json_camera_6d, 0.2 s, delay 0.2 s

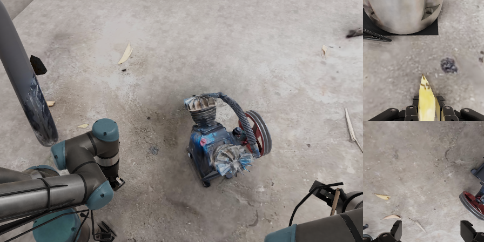R 337 173 585, 30 14 94, -81 -48 33, 87. L -267 244 1035, -15 71 68, -82 -48 32, 28. Camera 1011, 0 -55 -83
{"right": {"position": [0.337, 0.173, 0.585], "rotation": [-0.501, 0.865, 0.025, -0.813, -0.480, 0.329], "gripper": 0.087}, "left": {"position": [-0.267, 0.244, 1.035], "rotation": [-0.552, 0.515, -0.656, -0.820, -0.475, 0.318], "gripper": 0.028}}

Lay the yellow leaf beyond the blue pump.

{"right": {"position": [0.337, 0.173, 0.585], "rotation": [-0.501, 0.865, 0.025, -0.813, -0.480, 0.329], "gripper": 0.087}, "left": {"position": [-0.268, 0.244, 1.034], "rotation": [-0.552, 0.515, -0.656, -0.820, -0.475, 0.318], "gripper": 0.000}}
